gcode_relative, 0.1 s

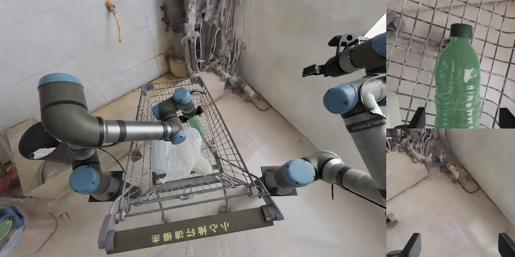R 372 -544 842, 49 -1 -87, -3 -100 0, 87. L 376 -18 482, 16 -16 -98, 38 -90 21, 83. Camera -149 -21 1429, 44 0 -90, -3 -100 -2

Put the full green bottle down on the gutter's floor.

T1 G91 G1 X0.0 Y0.0 Z0.0 A0.0 B0.0 C0.0 S87.4
T2 G91 G1 X0.6 Y-0.9 Z-5.8 A0.8 B0.5 C-0.2 S83.2
